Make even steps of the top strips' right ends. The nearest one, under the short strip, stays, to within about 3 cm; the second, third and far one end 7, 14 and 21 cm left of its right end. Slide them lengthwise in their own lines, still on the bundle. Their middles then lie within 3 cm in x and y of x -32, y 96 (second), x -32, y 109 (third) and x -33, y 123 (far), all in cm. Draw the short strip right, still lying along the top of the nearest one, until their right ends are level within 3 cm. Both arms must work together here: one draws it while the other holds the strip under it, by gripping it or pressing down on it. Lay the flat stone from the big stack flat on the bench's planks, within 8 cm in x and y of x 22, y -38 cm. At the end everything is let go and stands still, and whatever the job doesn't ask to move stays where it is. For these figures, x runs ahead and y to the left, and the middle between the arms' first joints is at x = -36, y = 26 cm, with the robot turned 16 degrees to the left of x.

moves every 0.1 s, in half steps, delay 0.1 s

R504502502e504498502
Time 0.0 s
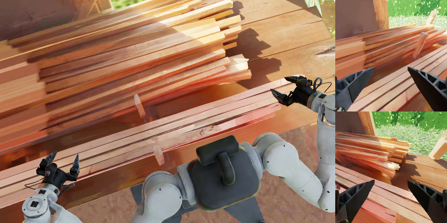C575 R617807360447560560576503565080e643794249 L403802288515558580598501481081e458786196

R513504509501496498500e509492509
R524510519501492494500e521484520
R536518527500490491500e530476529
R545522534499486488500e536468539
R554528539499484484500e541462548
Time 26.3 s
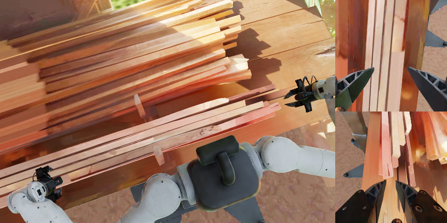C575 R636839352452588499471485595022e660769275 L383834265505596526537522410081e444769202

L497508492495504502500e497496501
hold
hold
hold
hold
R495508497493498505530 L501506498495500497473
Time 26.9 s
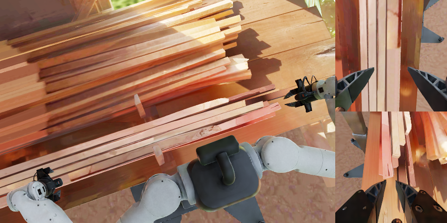C575 R636839352452588499471485595022e660769275 L382835264505597522533519408081e443768203

R489516495487498512530 L500510500490500497473
R493514496492498507516 L499508502494502499485
R495512497492498507500 L500508500494502499500e495516511
R492514498490496511500 L499510497492500498500e491516513
R494512499491496509500 L499504506496500498500
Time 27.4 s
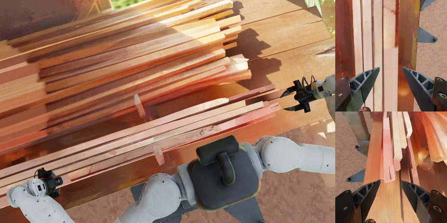C575 R634842350445583491471490595051e660769280 L382838263507599515533512406055e441768205

R494510499493498510500 L499506502495500497500
R494512499493498510500 L499508502493500496500
R494512499492498507500 L499508502493500496500
R496506500494498504500 L500504500
R496506500496498503500 L501506498496500500500
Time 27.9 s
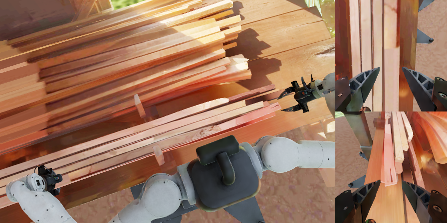C575 R632845350438577485470495595051e660768286 L382839264509599510533507406055e439768208

R496508500 L501508498494500499500
R496510500498500504500 L500508500
R496508500 L500506500496502498500
R497506501 L500504500
R497504501 L500504500
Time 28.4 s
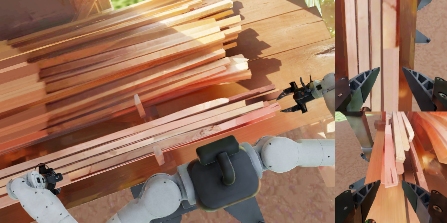C575 R631847349437575483469496595051e660767289 L382841263510599507533503406055e437767210

R498506499 L500506500
R498506499 L499506502
R497506501 L500506500
R497506501 L500506500
R498504499 L500504500
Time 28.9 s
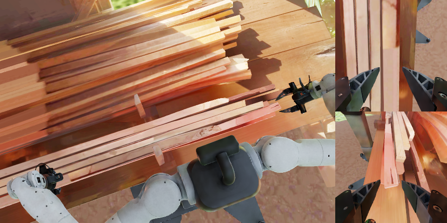C575 R630849349436575483469496595051e660767289 L382842263510599506533503406055e437767210

R500504500 L500504500
R498504499 L498504499
R497504501e500510500 L498504499
R497506501 L500506500
R496504503 L500506500
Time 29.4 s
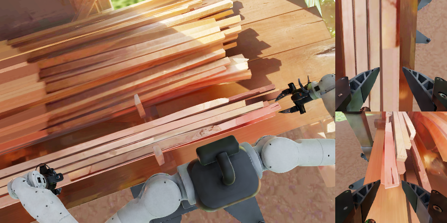C575 R630850349437575482469496595051e660768289 L382843263511599506533503406055e437767210

R499504502 L500506500
R498504499 L499506502
R498504499 L497504501
L498502499
hold
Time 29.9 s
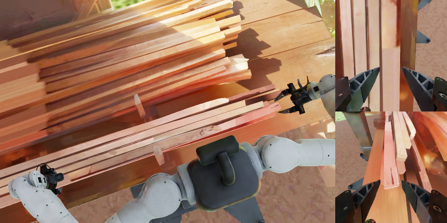C575 R630851349437575483469496595051e660768289 L382844263511599506533503406055e437767211

hold
hold
R499500502500500500469 L500500500500500500466
R500500500500500500469 L500500500500500500466
R500500500500500500482 L500500500500500500480
R499500502500500500489 L499500502500500500491
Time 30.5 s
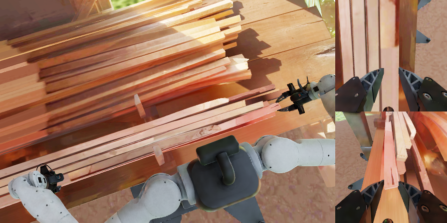C575 R630851349437575483469496595032e660768289 L382844263510599506533502405031e437767211

R499500502500500500489 L499500502500500500490
R500500500500500500489 L499500502500500500490
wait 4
L511500505
L522498509
L532498512
L532498512
L530498511
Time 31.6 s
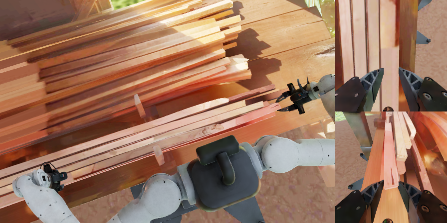C575 R630851349437575483469496595032e660768289 L386844265510599506533502406031e438768209

L530496511
L530496511
L519496507
L519496507
L524496510
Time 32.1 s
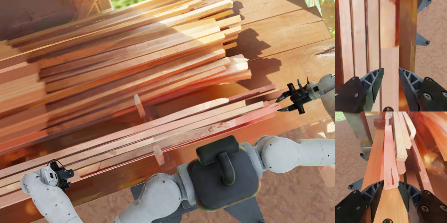C575 R630851349437575483469496595032e660768289 L393844267511599506533502405031e440768206

L528496512
L529496510
L529496510
L526496511
L526496511
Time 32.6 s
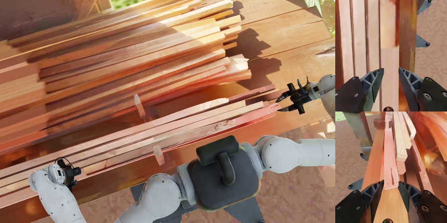C575 R630851349437575483469496595032e660768289 L400844269511599506533502405031e442769204

L519498507
L519498507
L522498509
L528498512
L529498510
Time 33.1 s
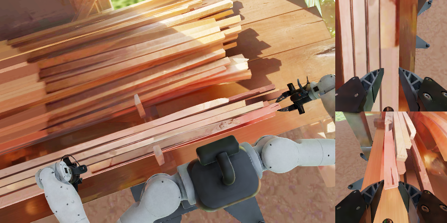C575 R630851349437575483469496595032e660768289 L405844271510599506533502406031e443769203

L529496510e508510493
L529498510
L529498513
L520498510
L520498508
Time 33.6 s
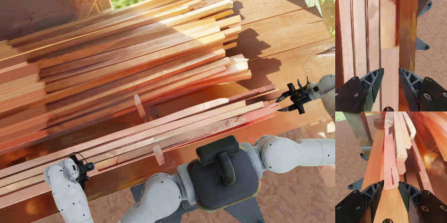C575 R630851349437575483469496595032e660768289 L412844273510599505533502406031e445770202

L526498511
L532498512
L530498511
L529498510
L529498510
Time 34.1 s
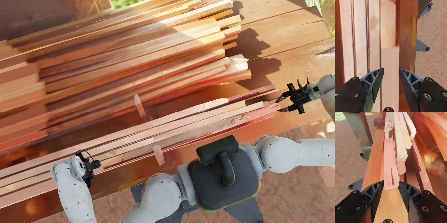C575 R630851349437575483469496595032e660768289 L418844276510599506533502406031e445771201

L530498511
L521498506
L520498506
L523498507
L529498510
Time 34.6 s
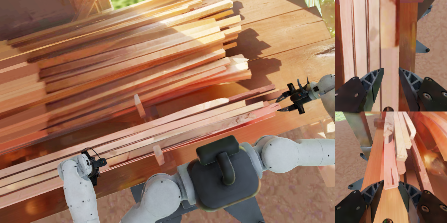C575 R630851349437575483469496595032e660768289 L424844278510599506533502405031e446771201

L530498511
L530498511
L529498510
L529498510
L520498508
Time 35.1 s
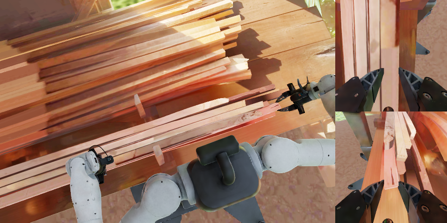C575 R630851349437575483469496595032e660768289 L431844280510599506533502406031e446771201

L520498508
L526498511
L530498511
L530498511
L530498511
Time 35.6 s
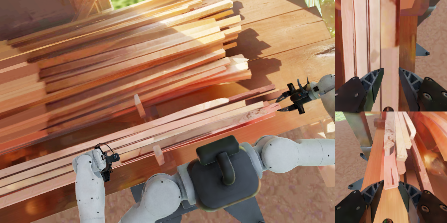C575 R630851349437575483469496595032e660768289 L437844282510599506533502406031e445770202

L530498511
L529498510
L521498506
L519498507
L519498507
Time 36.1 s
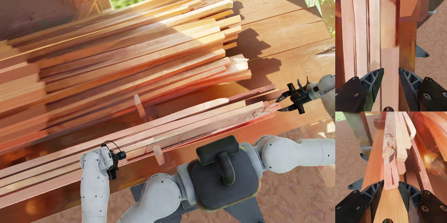C575 R630851349437575483469496595032e660768289 L443844284510599506533502406031e444770203

L520498508
L519498507
L517498506
L515498506
L515498506
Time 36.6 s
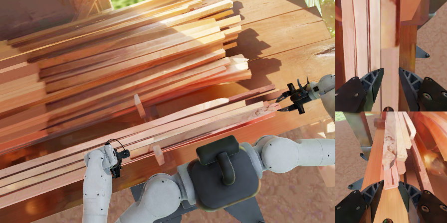C575 R630851349437575483469496595032e660768289 L447844286510599506533502406031e442770204

L515498506
L515498506
L513498505
L513498505
L514498503
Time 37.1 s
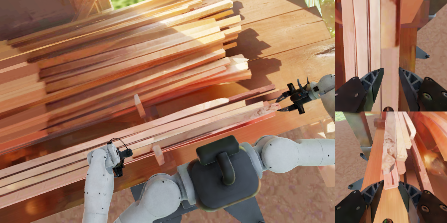C575 R630851349437575483469496595032e660768289 L449844287510599506533502406031e442769205

L514498503
L512498504
L512498504
L512498504
L513498505
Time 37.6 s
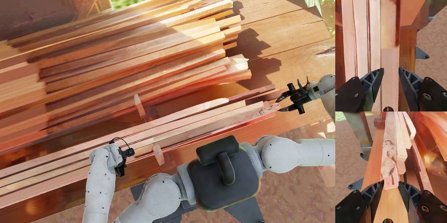C575 R630851349437575483469496595032e660768289 L451844287510599506533502406031e441769206

L513498505
L514498503
L510498503
L508498502
L506498501
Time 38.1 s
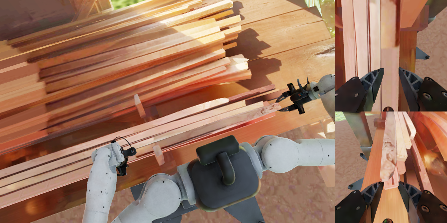C575 R630851349437575483469496595032e660768289 L452844288510599506533502406031e440769206

L504498500
L504498500
L504498500
hold
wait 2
R500500500500500500519 L499500502500500500523
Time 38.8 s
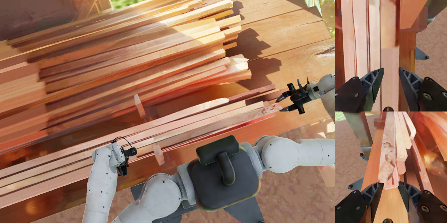C575 R630851349437575483469496595032e660768289 L453844288511599506533502405031e440769206

R500500500500500500519 L499500502500500500523
R502500501500500500512 L497500501500498500516
hold
hold
hold
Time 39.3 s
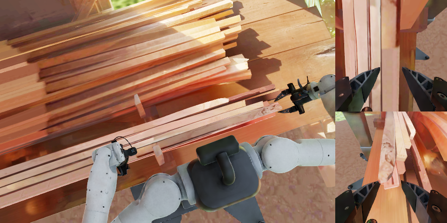C575 R630851349436575483469496595049e660769288 L453843288511599506533502406053e441770206

hold
R511472505506500488500 L492474503505500498500
R523442512515502476500 L484446505512500495500
R524428515520504474500 L479432510516500495500
R527430509518506473500 L477432511516498495500
R515460506510504485500 L483460507510498498500
R503488499 L491488504
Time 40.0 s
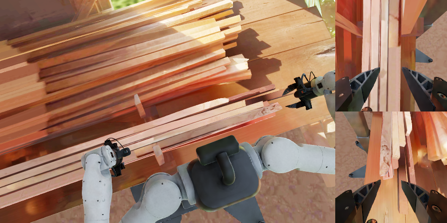C575 R635837352453588494470491595049e660770279 L450831289515598515533509406053e446773201

hold
hold
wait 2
R495500504499500502500e501498507
R482502518496500507500e502496526
R462506539494500512500e503490555
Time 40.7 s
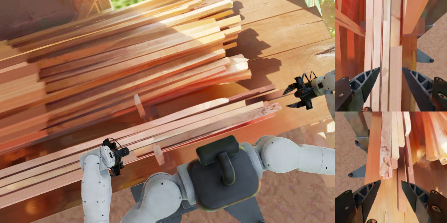C575 R634836353452588494470491595049e660769280 L449830289515598516534510406053e446773201

R447506560491502513500e499484580
R435506574487504512500e493478602
R430504588487506512500e484470615
R430504597487508507500e472464625
R435506601488508501500e459462628
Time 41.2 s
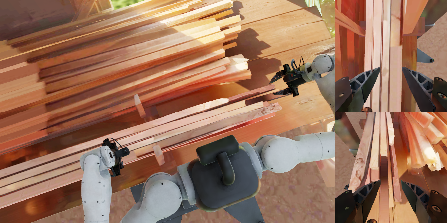C575 R620837370441580489478497597049e658764301 L449830289515598516534510406053e446773201

R436508602489510495500e446462623
R440506604492512489500e437458614
R447476621504510488500e430454601
R450472611508508488500e430460583
R461482590507508486500e438466565
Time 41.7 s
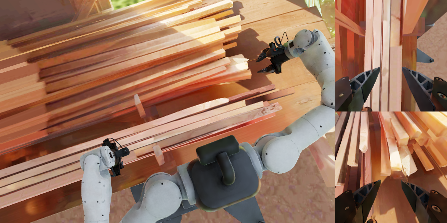C575 R606837396443582492490503599049e645755327 L449830289515598516534510406053e446773201

R468480571507506490500e449474546
R480486544505504494500e468484527
R493494519e486492511
R499498506
hold
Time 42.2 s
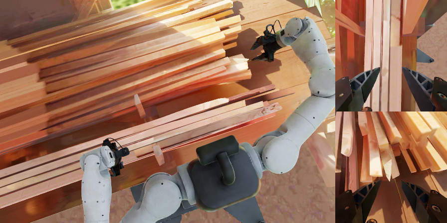C575 R601835408448585497495500600049e636750336 L449830289515598516534510406053e446773201

hold
hold
hold
R494508499497490496475
R487516498496482495475
R483522498494480495487
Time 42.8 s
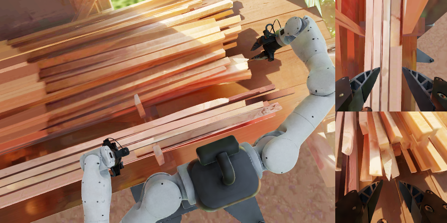C575 R601835408449586495491501600032e634751338 L449830289515598516534510406053e446773201

R487518498496486495500
R488516496496488495500
R488514496494486495500e460502525
R487516498494484495500e455504526
R489514499496484494500
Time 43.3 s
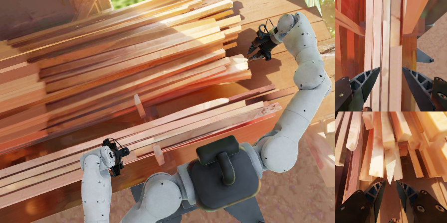C575 R598839407453587484478506597025e626753344 L449830289515598516534510406053e446773201

R490514497497490496500
R491512495
R493510496
R492508498e483492507
R493508496498498499500e483490507
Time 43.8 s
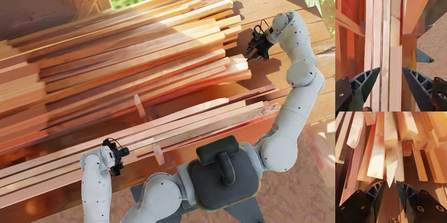C575 R596842407456588480473508596025e621754347 L449830289515598516534510406053e446773201

R492504498
R491502500
R494506499
R496504498
R496504498
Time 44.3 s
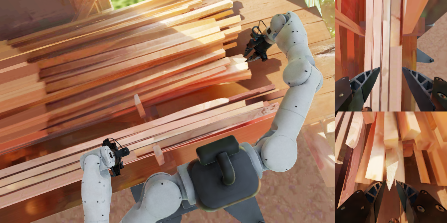C575 R595843407457588479472508595025e618754348 L449830289515598516534510406053e446773201

R496504498
R496504498e489490503
R495506497e487488504
R494502499
R492502498
